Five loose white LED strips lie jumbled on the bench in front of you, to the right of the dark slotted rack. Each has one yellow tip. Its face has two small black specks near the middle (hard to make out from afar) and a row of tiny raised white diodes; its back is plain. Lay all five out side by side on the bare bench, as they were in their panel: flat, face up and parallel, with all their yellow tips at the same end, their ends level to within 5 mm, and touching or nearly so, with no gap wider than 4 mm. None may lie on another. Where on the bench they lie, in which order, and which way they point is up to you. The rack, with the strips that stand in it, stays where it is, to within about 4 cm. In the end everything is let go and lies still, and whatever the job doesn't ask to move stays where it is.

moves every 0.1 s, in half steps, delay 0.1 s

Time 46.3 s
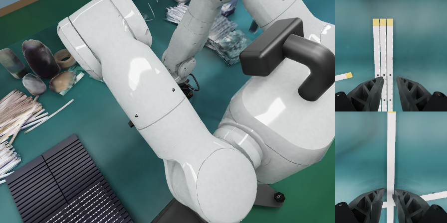C559 R507700382499600501431500428018e535561379 L479694348500600500430500429018e477555316

R496502501500498500482
R497502500500498500482
R499500498500498500493
R500500500500500500493
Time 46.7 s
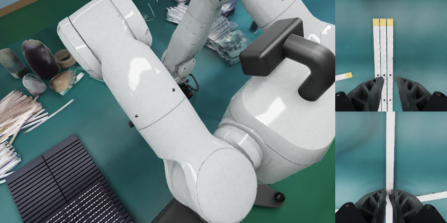C559 R507701382499600501431500427008e535560379 L479694348500600500430500429018e477555316

R500500500500500500493
R500488500
R500476500
R499470498
R499468498
R499468498
